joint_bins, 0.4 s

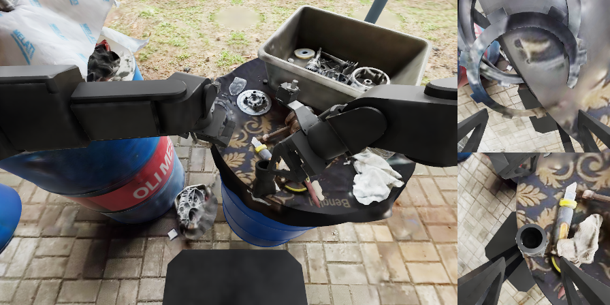R joints -76 42 99 -137 -100 -50 42, 397 -77 109, 11 41 -90, 64 -73 -26, 62. L joints 63 -27 -90 107 75 61 -73, 504 86 21, 6 -5 -100, -32 -95 2, 100. Torso joints 63. Base. Camera 219 25 448, 50 0 -87, 0 -100 0

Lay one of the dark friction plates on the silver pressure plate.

138 118 135 133 135 127 119 162 130 128 127 120 129 123 129 253 128 128 128 128
